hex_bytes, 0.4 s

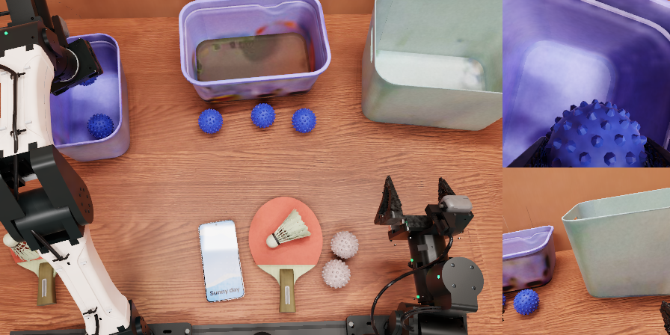R 285 710 231, -3 3 100, 99 16 2, 93. L -336 752 483, 2 92 40, 91 -19 38, 52. Camera 893, 0 94 35, 100 0 0

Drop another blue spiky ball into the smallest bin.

80080080080080080001D8097DB8BE8317E87D285B
